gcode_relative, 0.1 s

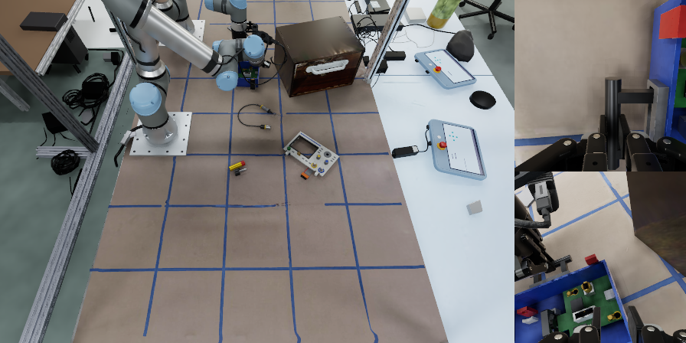R 438 -57 139, 4 64 -77, 91 -34 -24, 28. L 350 106 47, -1 -1 -100, -6 -100 1, 14. Camera 436 -1136 1006, 0 49 -87, 100 -1 0

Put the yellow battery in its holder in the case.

T1 G91 G1 X0.0 Y0.0 Z0.0 A0.1 B3.5 C-4.1 S28.0
T2 G91 G1 X0.0 Y0.0 Z0.0 A0.0 B0.0 C0.0 S0.0
